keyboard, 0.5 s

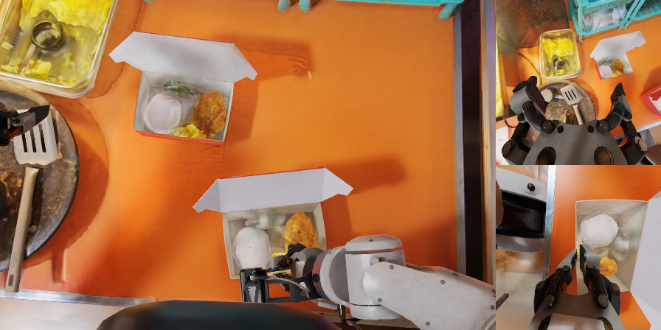R 51 970 53, -49 87 7, -10 -14 99, 4. L -336 743 288, 28 58 76, 93 1 -36, 121. Camera 1021, 0 97 24, 100 0 0

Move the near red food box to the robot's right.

R> d1 f5 z13
